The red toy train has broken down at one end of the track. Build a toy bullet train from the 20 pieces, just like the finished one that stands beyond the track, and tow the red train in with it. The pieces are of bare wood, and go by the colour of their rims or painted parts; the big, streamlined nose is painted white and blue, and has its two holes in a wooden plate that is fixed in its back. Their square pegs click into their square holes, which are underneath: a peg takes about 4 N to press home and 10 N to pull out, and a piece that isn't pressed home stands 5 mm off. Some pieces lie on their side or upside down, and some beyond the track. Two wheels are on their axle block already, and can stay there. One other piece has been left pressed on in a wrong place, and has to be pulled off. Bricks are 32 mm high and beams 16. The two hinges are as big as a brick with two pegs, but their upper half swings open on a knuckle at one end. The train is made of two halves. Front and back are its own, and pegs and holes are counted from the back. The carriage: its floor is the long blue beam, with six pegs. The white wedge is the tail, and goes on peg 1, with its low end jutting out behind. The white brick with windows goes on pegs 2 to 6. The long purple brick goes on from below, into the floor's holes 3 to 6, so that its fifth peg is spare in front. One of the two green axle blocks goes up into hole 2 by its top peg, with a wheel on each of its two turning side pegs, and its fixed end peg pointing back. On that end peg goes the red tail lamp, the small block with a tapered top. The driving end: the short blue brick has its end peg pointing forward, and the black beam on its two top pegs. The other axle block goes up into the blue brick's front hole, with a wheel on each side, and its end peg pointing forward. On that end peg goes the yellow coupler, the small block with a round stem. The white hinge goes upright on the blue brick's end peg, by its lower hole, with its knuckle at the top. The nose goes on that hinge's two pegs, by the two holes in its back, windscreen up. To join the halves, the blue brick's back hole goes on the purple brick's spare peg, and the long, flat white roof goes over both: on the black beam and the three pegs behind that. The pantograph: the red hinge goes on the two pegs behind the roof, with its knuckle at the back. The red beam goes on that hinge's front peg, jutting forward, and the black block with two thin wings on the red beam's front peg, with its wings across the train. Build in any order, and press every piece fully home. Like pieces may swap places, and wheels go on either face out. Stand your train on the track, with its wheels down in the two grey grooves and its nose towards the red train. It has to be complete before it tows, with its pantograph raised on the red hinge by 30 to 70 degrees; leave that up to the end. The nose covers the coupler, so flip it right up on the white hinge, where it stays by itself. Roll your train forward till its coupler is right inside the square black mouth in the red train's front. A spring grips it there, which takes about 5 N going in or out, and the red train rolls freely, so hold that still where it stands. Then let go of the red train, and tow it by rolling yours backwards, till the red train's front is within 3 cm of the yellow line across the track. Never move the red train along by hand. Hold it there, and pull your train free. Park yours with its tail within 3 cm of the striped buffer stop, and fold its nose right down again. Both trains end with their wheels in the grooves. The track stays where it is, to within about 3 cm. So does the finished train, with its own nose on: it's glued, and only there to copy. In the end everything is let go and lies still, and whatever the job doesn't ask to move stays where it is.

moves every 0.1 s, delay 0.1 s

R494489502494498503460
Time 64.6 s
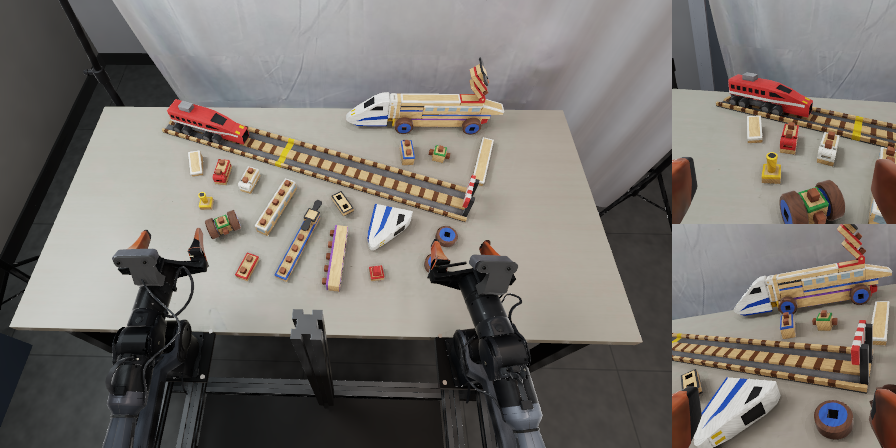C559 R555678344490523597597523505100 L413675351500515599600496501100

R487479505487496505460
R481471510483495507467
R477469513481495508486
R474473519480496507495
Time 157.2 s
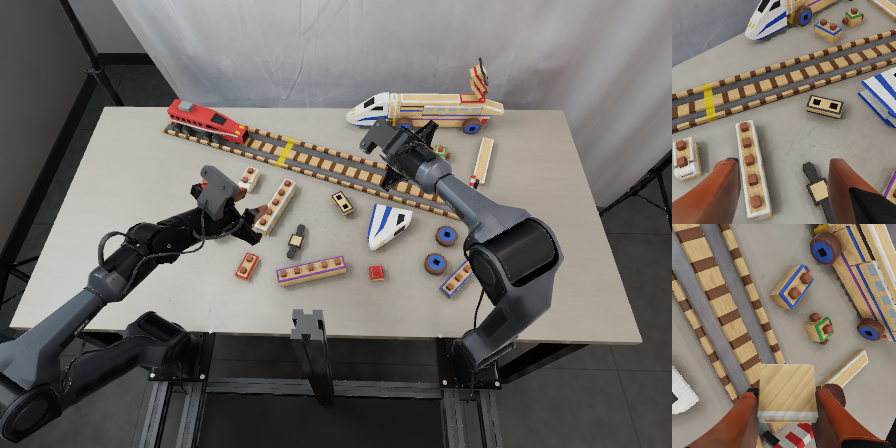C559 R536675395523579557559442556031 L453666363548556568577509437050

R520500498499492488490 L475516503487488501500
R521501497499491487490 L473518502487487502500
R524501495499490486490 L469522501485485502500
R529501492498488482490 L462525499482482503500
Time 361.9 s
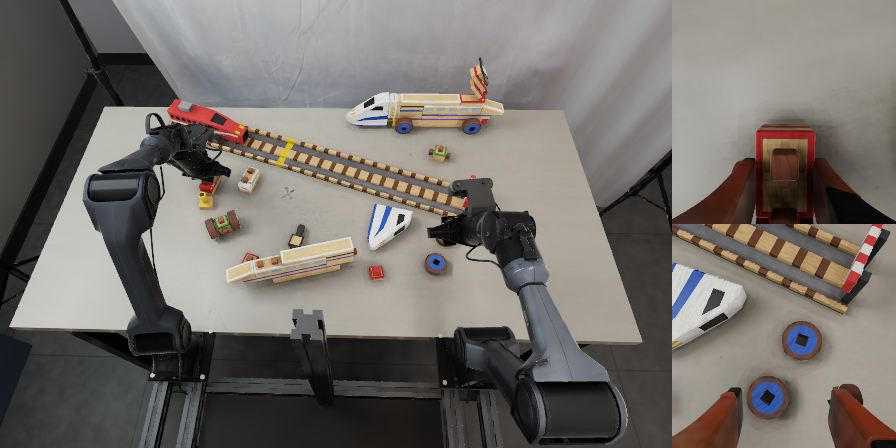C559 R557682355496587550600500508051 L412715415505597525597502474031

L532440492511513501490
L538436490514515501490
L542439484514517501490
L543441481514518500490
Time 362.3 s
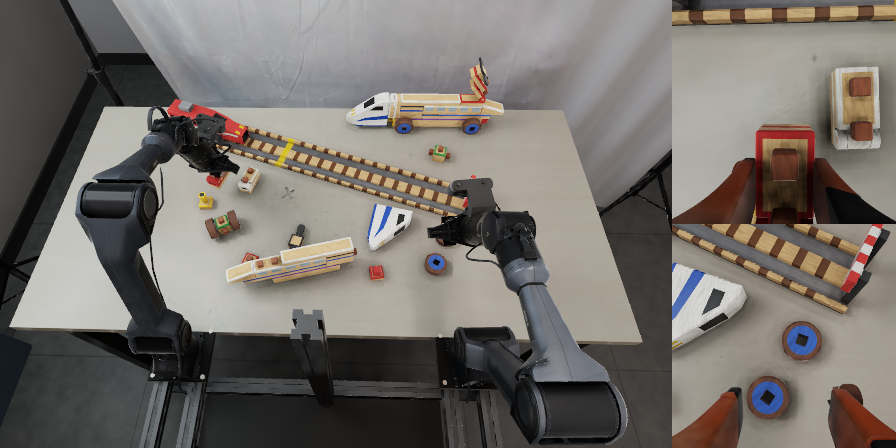C559 R557682355496587550600500508051 L421702411507595530593505463031

L542444475514518500490
L542446471515518499490
L536455470513517499490
L531461472512515499490
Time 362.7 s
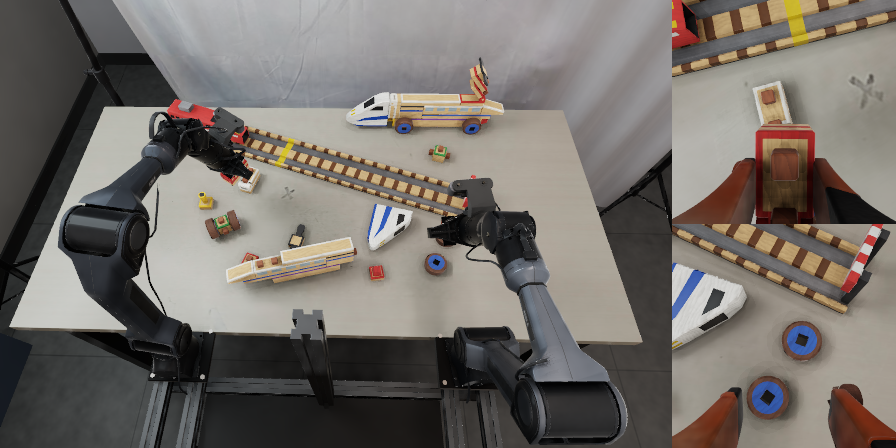C559 R557682355496587550600500508051 L437686401516590540581511443031

L527466473511513499490
L517473483509508499490
L515477481509509499490
L516478476509510499490
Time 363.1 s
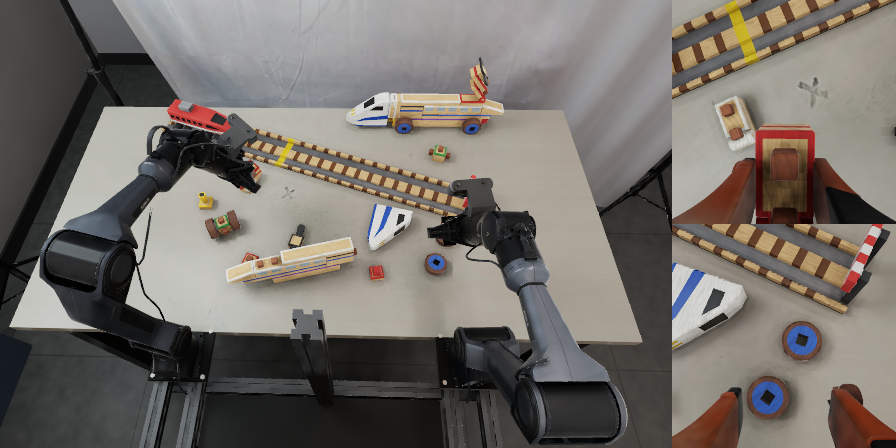C559 R557682355496587550600500508051 L445680392521588543573515433031

L520478468509513499490
L514480478508509498490
L512484477507509498490
L512487472507510498490
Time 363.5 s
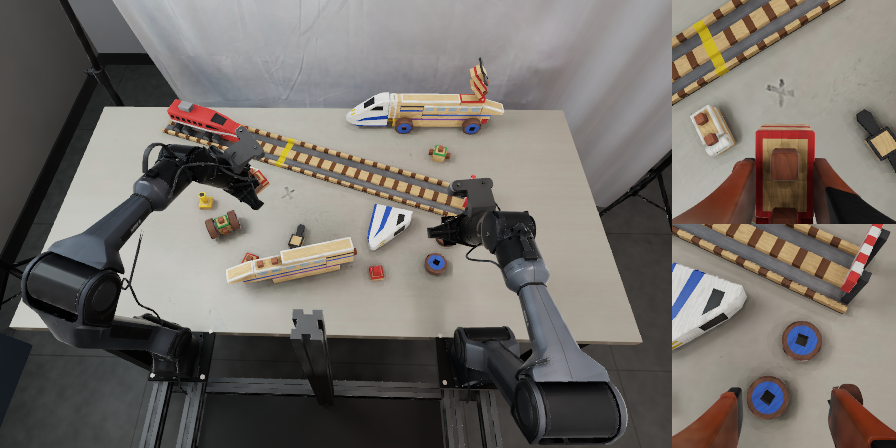C559 R557682355496587550600500508051 L450677382527586544563519424031

L514488465507512499490
L510488475506509498490
L508491475506508498490
L507495471505510499490
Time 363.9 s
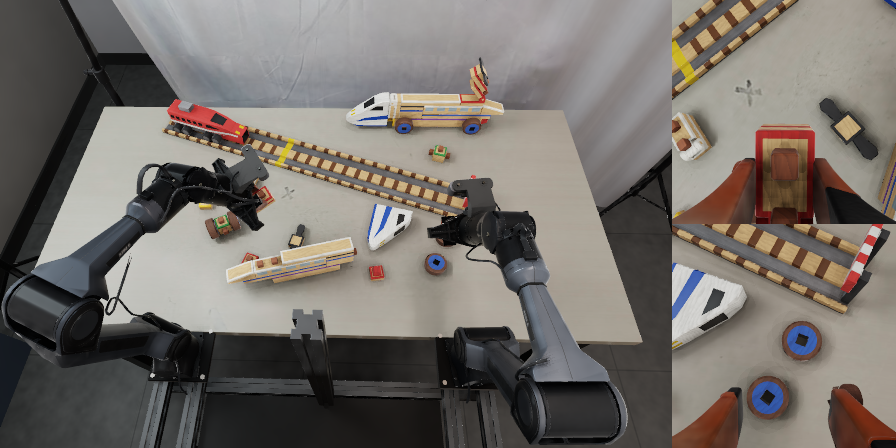C559 R557682355496587550600500508051 L454678371532585542553521418031

L508499464505512499490
L505496475505508498490
L503498475505508498490
L503501472504509499490
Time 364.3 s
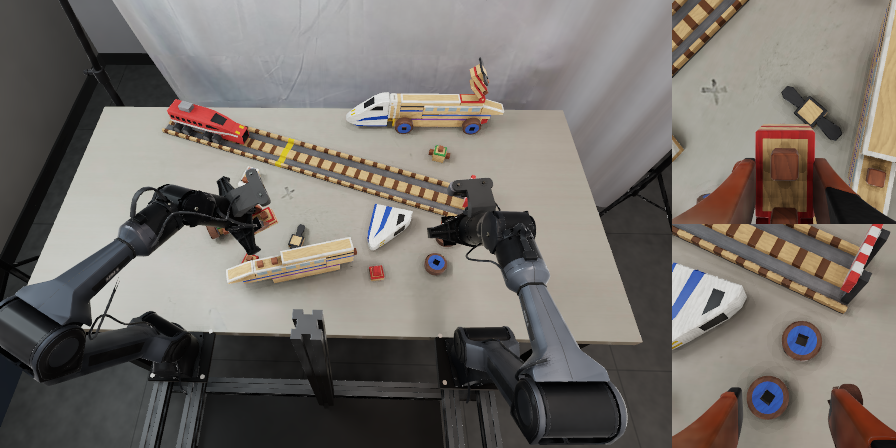C559 R557682355496587550600500508051 L455680360536585539542522412031

L503505467504510499490
L502501478504507499490
L501501482504506498490
L500501484504506498490
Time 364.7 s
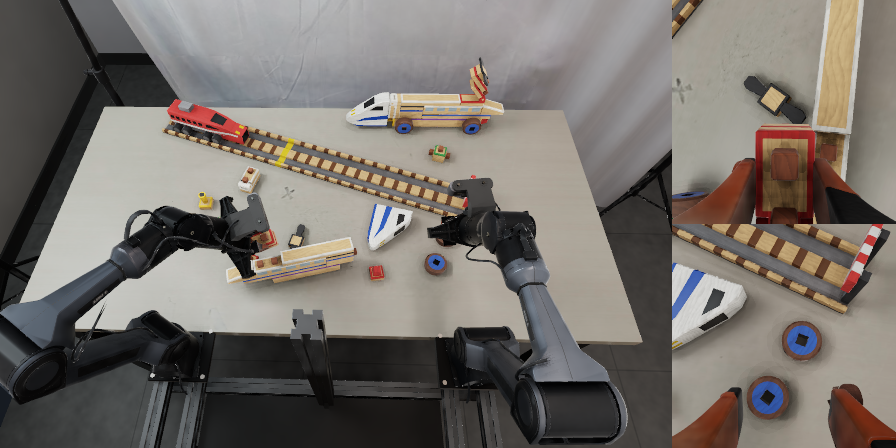C559 R557682355496587550600500508051 L455685350539585535532523408031

L500503483504506498490
L501500489503504498490
L501499493503503497490
L501499496504502497490
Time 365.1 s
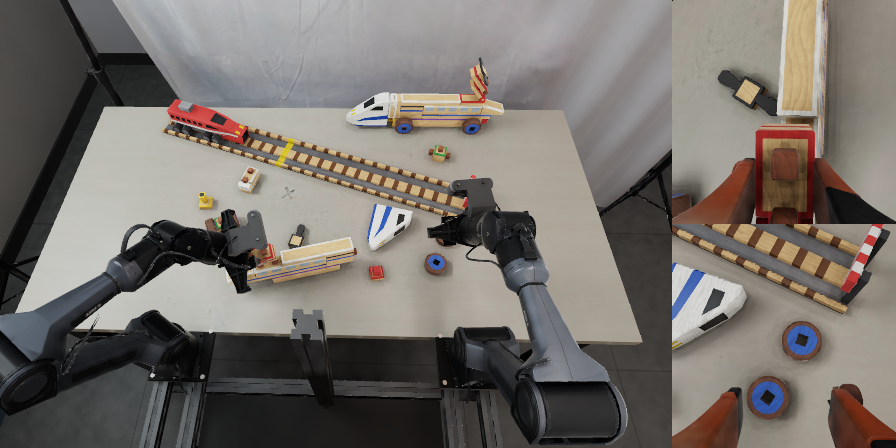C559 R557682355496587550600500508051 L455688344540586532526523406031

L501499496504502497490
L501499498504501497490
L501496500503500497490
L502496502503499497490
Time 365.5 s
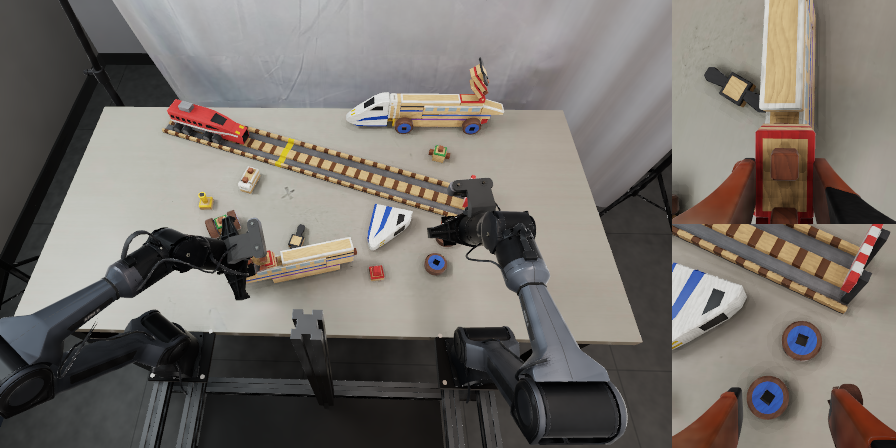C559 R557682355496587550600500508051 L454691342541586531523523406031

L502497503504499497490
L502499504504499497490
L501498504504499497490
L501496504503499498490
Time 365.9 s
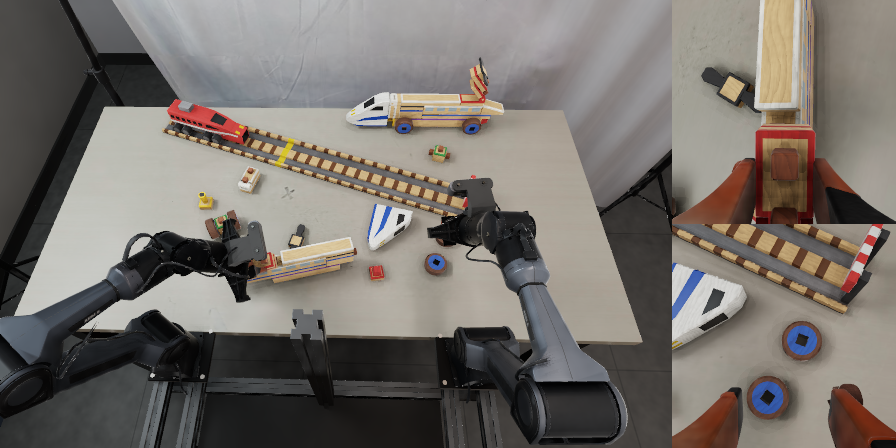C559 R557682355496587550600500508051 L454692342541585532523524406031

L500497502
L500497502
L500497502
L499496502
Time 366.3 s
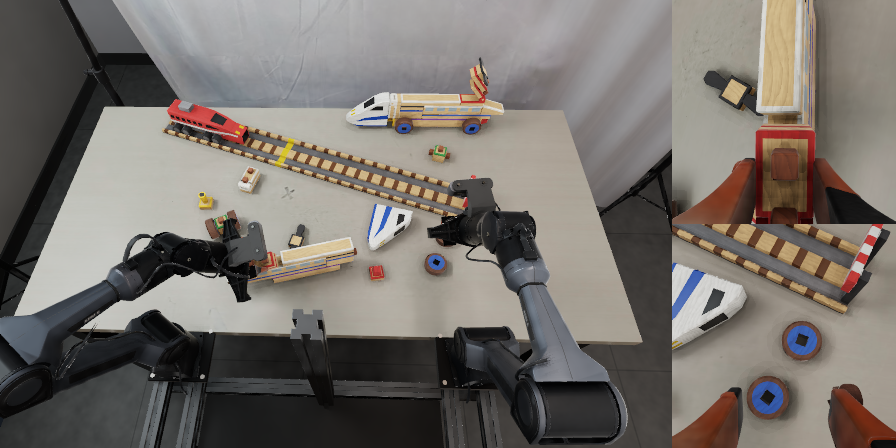C559 R557682355496587550600500508051 L455692342542585533523525406031

L499497502
L500497502
L500497502
L500497502
L500498501
L500498501
L500498501
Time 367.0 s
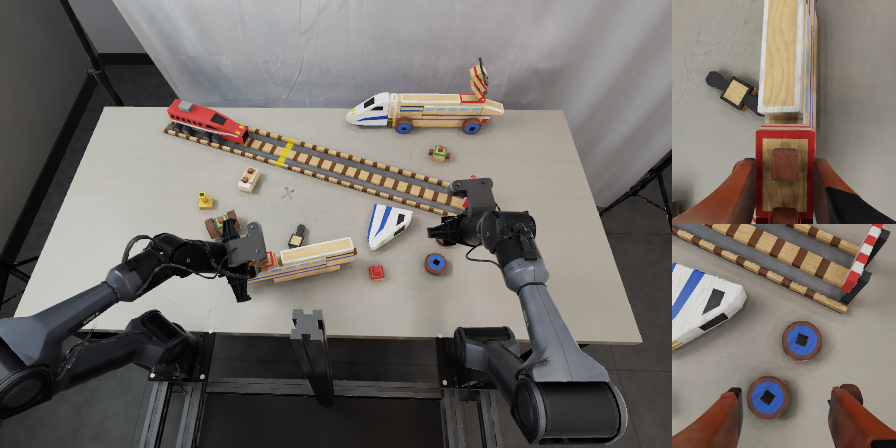C559 R557682355496587550600500508051 L455692342542584534524525406031

hold
hold
L501500502500501499490
L502501504
L503501505
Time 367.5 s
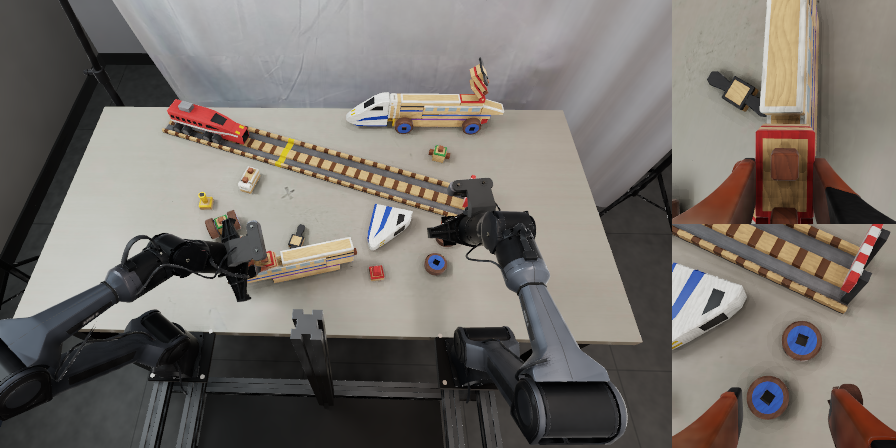C559 R557682355496587550600500508051 L455692342543584534524526406031

L505501505
L505501506
L506501507
L505500506
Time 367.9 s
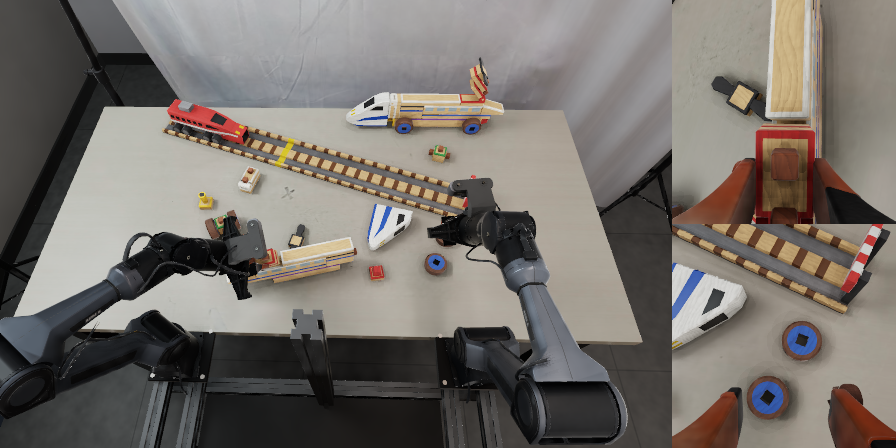C559 R557682355496587550600500508051 L455692343544583534523526406031

L504500505
L503500503
L503500503
L503500503
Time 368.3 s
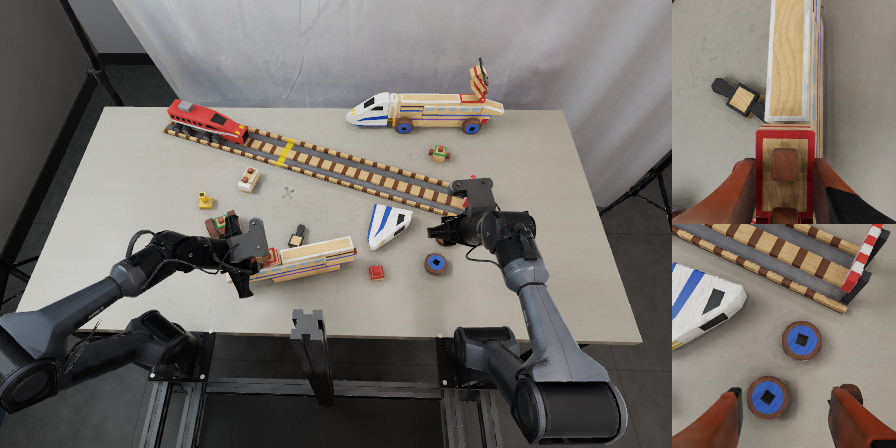C559 R557682355496587550600500508051 L456692344544583534523526406031

L503499503
L502499502
L502500502
hold
hold
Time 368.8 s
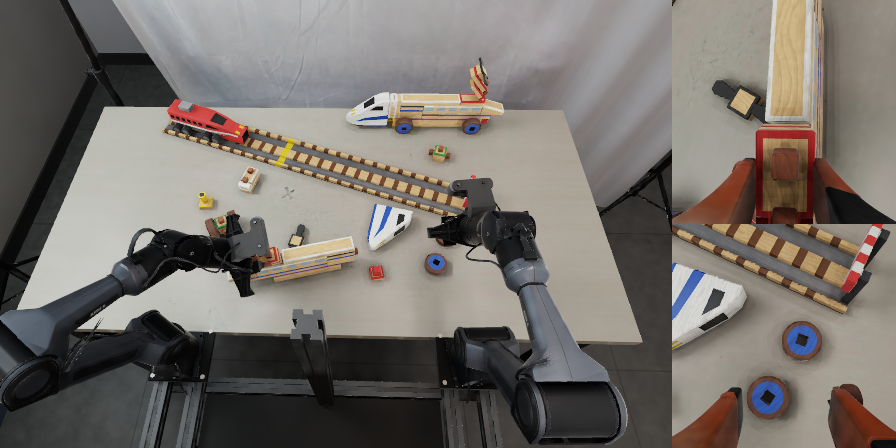C559 R557682355496587550600500508051 L456692344544583534523526406031

hold
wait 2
L501501501498505501490
L502502502495509503490
L503503501491509506490
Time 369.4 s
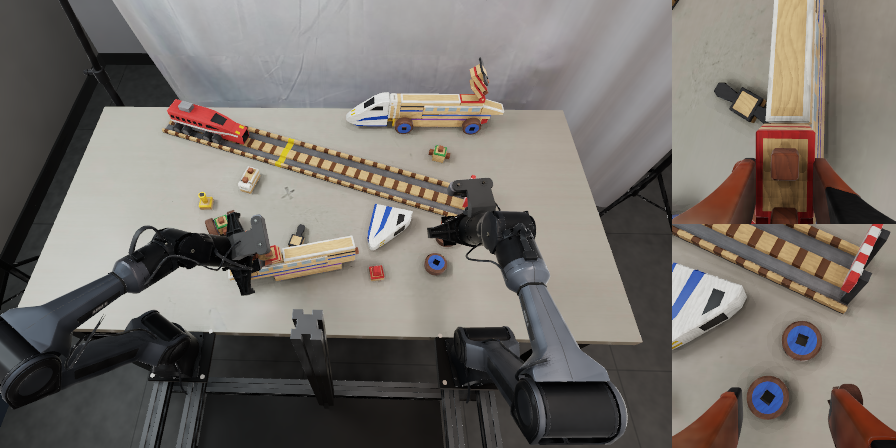C559 R557682355496587550600500508051 L457692346544583533521526406031

L503504499488506509490
L502505498485500510490
L500507497484498512490
L499508495483496511490
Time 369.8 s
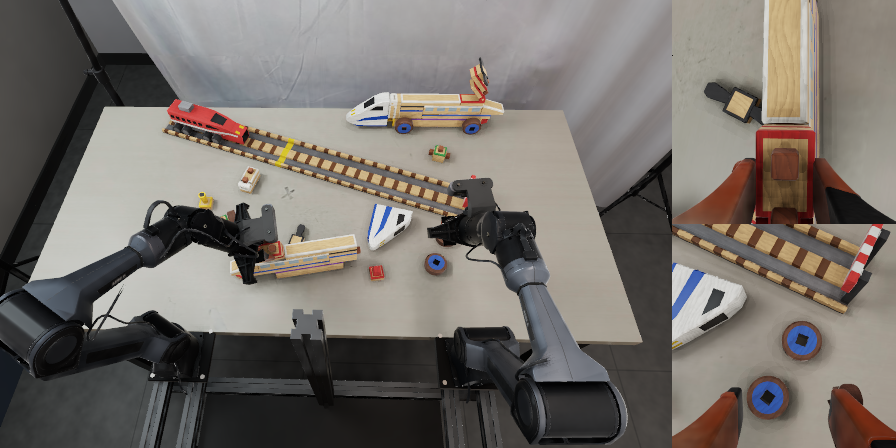C559 R557682355496587550600500508051 L458692349538590522516517403031

L498508494482496510490
L497514490487497508490
L495519487493499507490
L494519486497500507490
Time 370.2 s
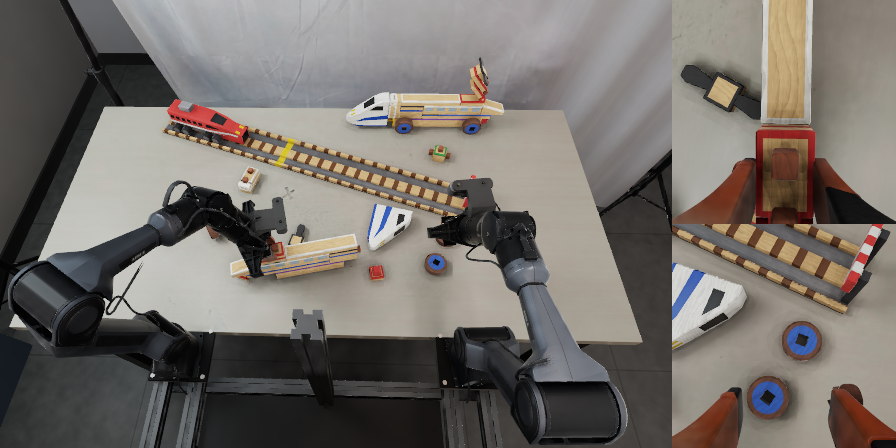C559 R557682355496587550600500508051 L459694349530595510519505402031

L493520486498500508490
L494518487495500508490
L493518489491500507490
L491527484487501504490
